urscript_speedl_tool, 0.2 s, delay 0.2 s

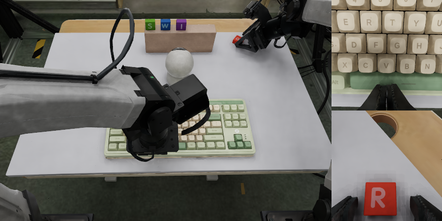R 269 531 630, -58 70 41, 58 0 81, 50. L -22 504 226, -2 98 19, 100 2 3, 0. Camera 550, 1 84 54, 100 -1 0

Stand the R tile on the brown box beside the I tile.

speedl(in_tool([0.000, 0.000, 0.000, 0.00, 0.00, 0.00]), a=5) # right
rq_move(96) # right
speedl(in_tool([-0.013, -0.027, -0.026, 0.01, -0.01, 0.00]), a=5) # left
rq_move(255) # left
